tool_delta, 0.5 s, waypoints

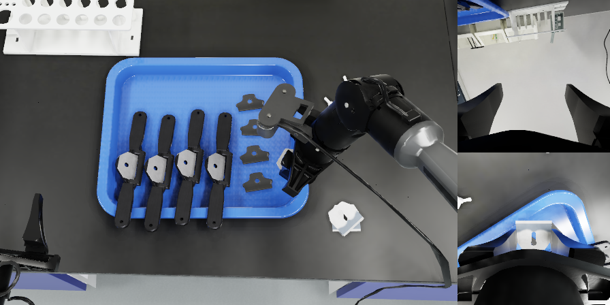R 104 782 280, -28 96 1, -50 -14 -85, 44. L -296 680 190, 10 3 99, -99 -12 10, 86. Camera 846, 0 94 35, 100 0 0

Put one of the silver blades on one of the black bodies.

R422539503486472469496
